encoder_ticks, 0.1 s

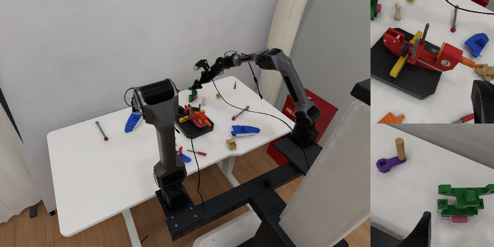R joints 16 133 -100 19 23 -27, 560 -112 127, 55 30 -78, 48 -88 0, 91. L joints 1 89 -41 -73 58 109, 281 134 231, 20 -81 -56, -88 -40 25, 0. Camera -392 449 840, 66 -33 -68, -45 -89 0
2227,3563,909,2265,2304,1739,91,2056,3064,1582,1220,2714,3286,0

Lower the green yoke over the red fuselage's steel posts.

2230,3560,897,2265,2307,1734,92,2067,3063,1580,1219,2719,3295,0
